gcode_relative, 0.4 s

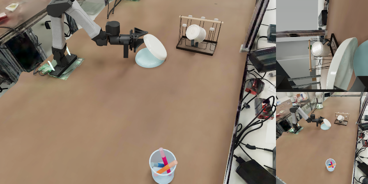R 459 244 153, 88 45 -16, -15 -6 -99, 42. Camera 880 -616 768, -34 57 -75, 90 42 -10

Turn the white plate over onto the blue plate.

G91 G1 X-15.3 Y-8.7 Z-33.1 A-4.0 B7.7 C0.0 S46.3
